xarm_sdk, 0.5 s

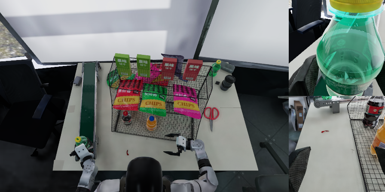R 235 -107 117, 11 97 -21, 99 -12 -1, 83. L 231 349 154, 82 50 -27, 51 -86 -1, 61. Camera -4 -15 1108, 48 3 -88, 2 -100 -2
right.set_servo_cartesian([234.7, -106.7, 117.0, -176.9, -78.0, 80.1])
right.set_gripper_position(843)
left.set_servo_cartesian([231.4, 348.7, 153.7, -178.2, -74.0, 29.2])
left.set_gripper_position(615)

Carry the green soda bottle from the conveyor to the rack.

right.set_servo_cartesian([234.6, -106.7, 116.9, -177.1, -78.0, 80.4])
right.set_gripper_position(849)
left.set_servo_cartesian([229.4, 320.8, 178.0, -179.1, -74.6, 23.4])
left.set_gripper_position(198)
